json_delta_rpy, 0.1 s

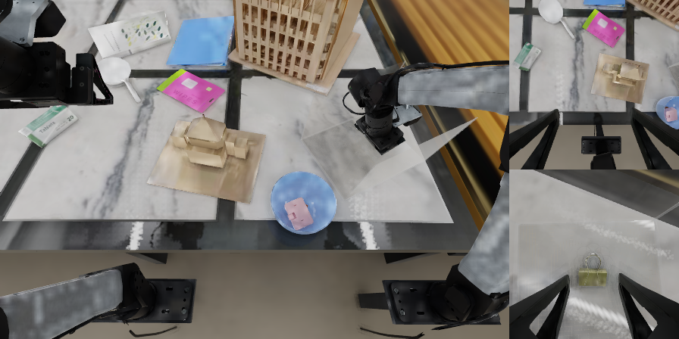R 404 -280 23, 18 -45 -87, -91 -41 2, 69. L 270 357 306, 45 -1 -89, 3 -100 2, 98. Camera 2 77 556, 50 0 -87, 0 -100 0

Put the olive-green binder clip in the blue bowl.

{"right": {"position": {"x": -0.2, "y": -0.4, "z": -0.4}}}
